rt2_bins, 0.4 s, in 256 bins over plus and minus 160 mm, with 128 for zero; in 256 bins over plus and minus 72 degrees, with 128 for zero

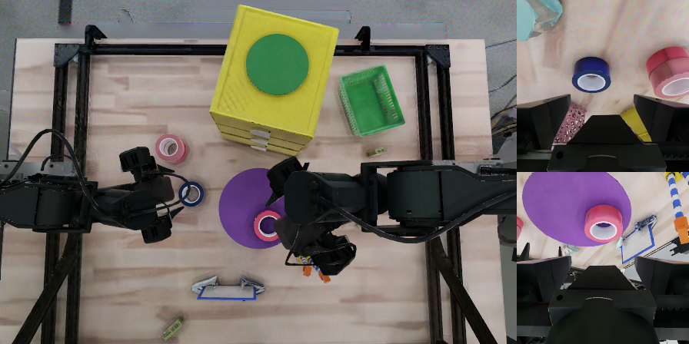R -50 -48 195, -29 52 -80, -87 -49 -1, 78. L 11 181 72, 17 -50 -85, 96 28 3, 78. Camera 1 3 699, 8 -2 -100, 0 -100 2

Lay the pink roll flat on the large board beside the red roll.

0 128 128 128 128 128 128 0 160 156 132 106 119 169 0
